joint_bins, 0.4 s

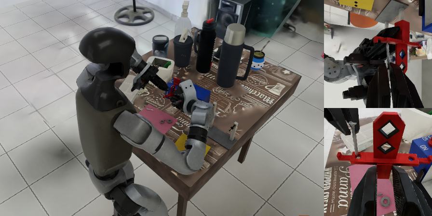R joints -41 -42 20 -12 40 37 58, 258 2 152, 1 95 -32, 100 -4 -9, 14. L joints -60 56 -12 -33 47 -74 -45, 234 18 199, 40 -70 -59, 84 54 -8, 2. Camera -240 -574 864, 43 56 -71, 79 -61 0

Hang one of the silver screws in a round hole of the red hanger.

128 128 128 128 128 128 128 0 131 128 130 126 130 127 129 0
